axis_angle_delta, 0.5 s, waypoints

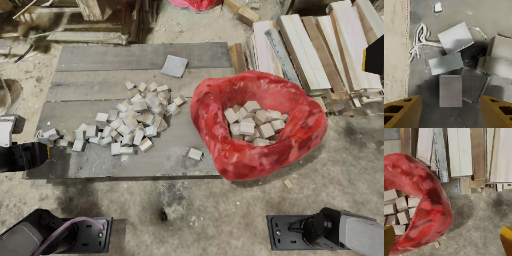R 276 -352 307, 49 1 -87, 1 -100 -1, 94. L 201 422 56, 44 3 -90, 8 -100 1, 51. Camera 52 0 548, 40 -1 -91, -1 -100 1

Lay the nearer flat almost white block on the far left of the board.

right position: 0.0 0.0 0.0
left position: 0.4 -0.2 -3.9; rotation: 0.40 -0.65 -0.64 0.8; gripper: 5.0
